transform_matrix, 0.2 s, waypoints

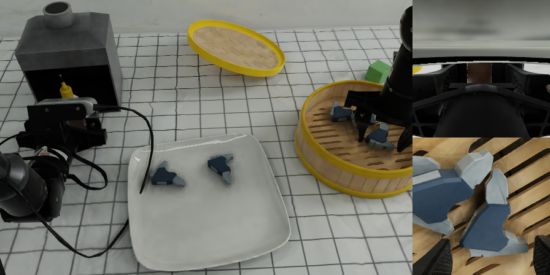R 422 -228 51, 7 -4 -100, -39 -92 1, 55. L 509 301 38, 98 1 -22, -1 100 0, 73. Camera -4 67 527, 68 -1 -74, -3 -100 -1
right matrix: 0.919 -0.389 0.068 0.422 -0.387 -0.921 -0.035 -0.228 0.076 0.006 -0.997 0.051; gripper: 0.055
left matrix: -0.218 -0.006 0.976 0.509 -0.002 1.000 0.006 0.301 -0.976 -0.001 -0.218 0.038; gripper: 0.073

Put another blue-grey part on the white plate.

right matrix: 0.920 -0.387 0.058 0.420 -0.386 -0.922 -0.038 -0.227 0.069 0.012 -0.998 0.055
left matrix: -0.219 -0.006 0.976 0.509 -0.002 1.000 0.006 0.301 -0.976 0.000 -0.219 0.038; gripper: 0.074
